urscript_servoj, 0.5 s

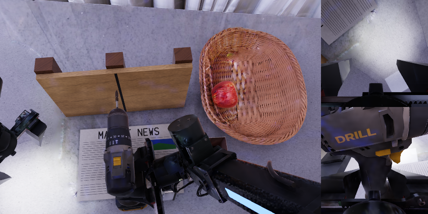R joints 32 110 47 11 -64 150, 225 77 131, -25 91 -33, 94 15 -32, 44. L joints 7 99 69 -64 1 -50, 282 286 140, -7 0 -100, -85 53 6, 83. Camera 143 0 709, 42 -1 -91, -1 -100 1
servoj([0.5569, 1.9190, 0.8179, 0.1900, -1.1156, 2.6168]) # right
rq_move(121) # right
servoj([0.1230, 1.7209, 1.1988, -1.1210, 0.0094, -0.8788]) # left
rq_move(3) # left

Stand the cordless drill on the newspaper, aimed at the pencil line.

servoj([0.5544, 1.9295, 0.8213, 0.2391, -1.0915, 2.5988]) # right
rq_move(255) # right
rq_move(0) # left
